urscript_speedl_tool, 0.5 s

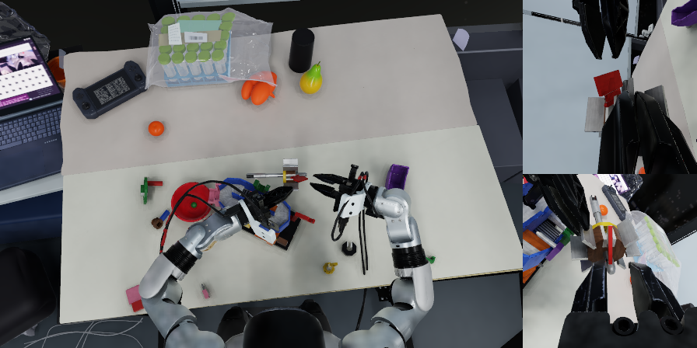R 117 813 295, -87 26 41, 13 -69 71, 16. L 54 838 281, 88 0 47, 9 98 -18, 3. Camera 1021, -1 93 36, 100 1 0

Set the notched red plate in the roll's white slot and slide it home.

speedl(in_tool([0.001, -0.003, 0.028, 0.00, -0.01, -0.01]), a=5) # right
rq_move(212) # right
speedl(in_tool([0.000, 0.000, 0.000, 0.00, 0.00, 0.00]), a=5) # left
rq_move(255) # left
